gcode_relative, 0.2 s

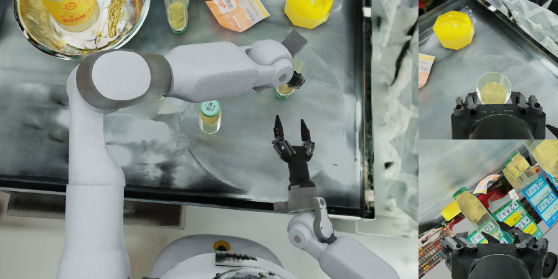R 459 -136 147, 98 20 -1, -15 77 62, 95. L 583 -129 162, 35 -30 -89, -65 -76 0, 62. Camera 93 45 1263, 25 2 -97, 9 -100 0

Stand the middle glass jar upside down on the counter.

T1 G91 G1 X-0.2 Y-1.8 Z-0.4 A11.1 B2.2 C-0.2 S94.5
T2 G91 G1 X2.0 Y0.2 Z-2.1 A0.0 B0.0 C0.0 S21.2
